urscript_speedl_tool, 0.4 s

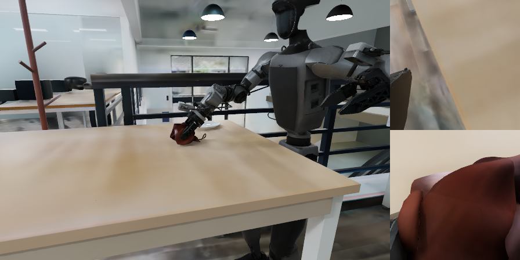R -50 215 788, -67 74 -9, -15 -1 99, 71. L 286 63 438, -82 56 13, 15 -1 99, 80. Camera 252, 0 25 97, 100 0 0

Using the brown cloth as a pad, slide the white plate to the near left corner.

speedl(in_tool([0.028, 0.010, -0.037, 0.00, 0.00, 0.01]), a=5) # right
rq_move(45) # right
speedl(in_tool([0.000, 0.000, 0.000, 0.00, 0.00, 0.00]), a=5) # left
rq_move(0) # left
